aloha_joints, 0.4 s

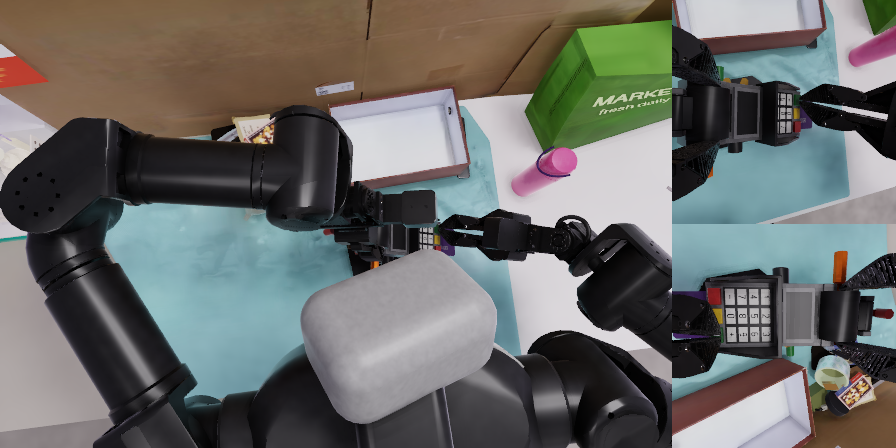R joints 57 -61 -32 -156 -17 37 41, 252 -177 192, 28 58 -77, 96 -24 16, 0. L joints -102 26 -91 -126 103 68 5, 252 -50 255, -7 -35 -94, -99 16 1, 54. Camera 139 44 1116, 16 -2 -99, -12 -99 0
[-1.784, 0.454, -1.591, -2.201, 1.794, 1.187, 0.095, 0.58, 0.987, -1.072, -0.554, -2.725, -0.301, 0.641, 0.708, 0.00]

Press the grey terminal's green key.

[-1.784, 0.454, -1.591, -2.201, 1.794, 1.187, 0.095, 0.14, 0.983, -1.080, -0.538, -2.717, -0.299, 0.634, 0.698, 0.00]
